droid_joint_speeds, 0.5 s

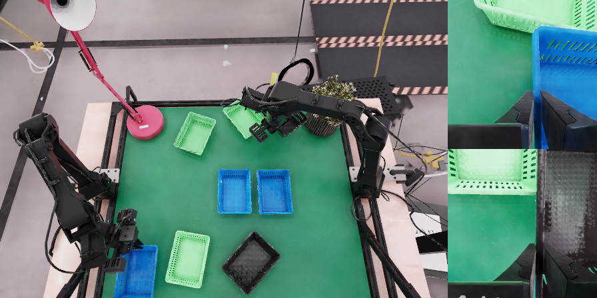R joints -26 112 97 -75 14 26, 202 -148 121, 22 -10 -97, 59 -78 21, 5. L joints -61 65 37 -35 -21 -58, -195 290 96, -19 -52 -84, -98 2 21, 5. Camera -265 2 1005, 40 3 -92, 0 -100 -3

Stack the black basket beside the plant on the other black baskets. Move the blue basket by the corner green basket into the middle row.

[0.14, -0.11, -0.07, -0.03, -0.01, -0.04, 1.00, 0.06, -0.05, 0.02, -0.05, 0.03, 0.05, 1.00]
